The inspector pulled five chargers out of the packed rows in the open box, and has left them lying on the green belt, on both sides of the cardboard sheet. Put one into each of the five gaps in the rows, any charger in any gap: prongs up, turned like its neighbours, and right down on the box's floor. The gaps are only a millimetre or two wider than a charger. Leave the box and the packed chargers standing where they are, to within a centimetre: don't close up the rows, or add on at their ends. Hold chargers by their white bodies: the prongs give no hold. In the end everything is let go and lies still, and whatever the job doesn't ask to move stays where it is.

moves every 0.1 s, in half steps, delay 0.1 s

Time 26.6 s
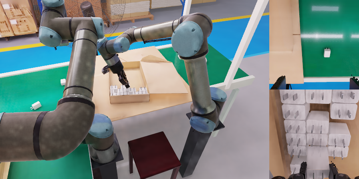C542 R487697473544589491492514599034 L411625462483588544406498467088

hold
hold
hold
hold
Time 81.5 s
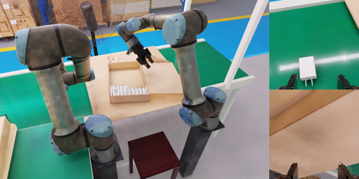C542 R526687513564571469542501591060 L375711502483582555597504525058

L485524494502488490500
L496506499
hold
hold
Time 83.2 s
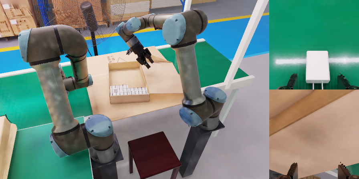C542 R526687513564571469542501591060 L371725508482582554595500531058

L501500503500500500460
L501498503500500500460
L500496500500500500467
L500496500500500500467
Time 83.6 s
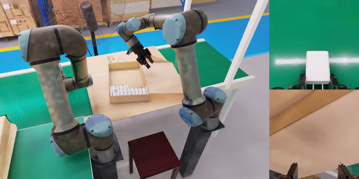C542 R526687513564571469542501591060 L371725508482582554595500531033

L500484500500500500467
L502474501
L502464501493490491490
L500466500485480479490
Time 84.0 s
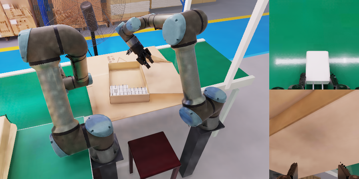C542 R526687513564571469542501591060 L371722508482583553595500532033

L500464500479472472490
L501466498477470471490
L503464499478470474490
L503464499478470474490
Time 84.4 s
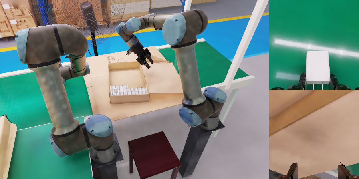C542 R526687513564571469542501591060 L371717508489591540588490547033

L501464498479470472490
L501466498477470471490
L501466498477470471490
L503464499476472473490
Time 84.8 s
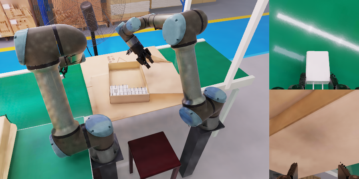C542 R526687513564571469542501591060 L372711507499597525575484565033

L501478498485482483490
L501492498494492493490
L501502498
hold
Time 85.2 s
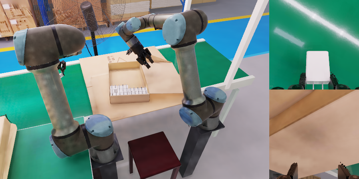C542 R526687513564571469542501591060 L372707507506598517566483573033

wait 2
L506498500501498498490
L529494498499496493490
L564490497500490485490
L599486494498484478490
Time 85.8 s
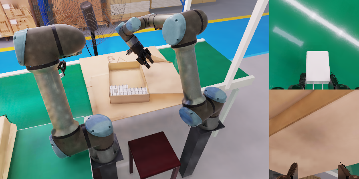C542 R526687513564571469542501591060 L374707507508598517564482574033

L625484489496478473490
L647478483491474468490
L664474473486470464490
L675470462483468461490
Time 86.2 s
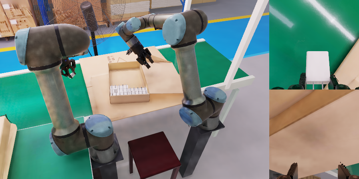C542 R526687513564571469542501591060 L397703505522596516549475583033

L681466452478466459490
L681464441473466459490
L677462433469466460490
L668462425467468463490
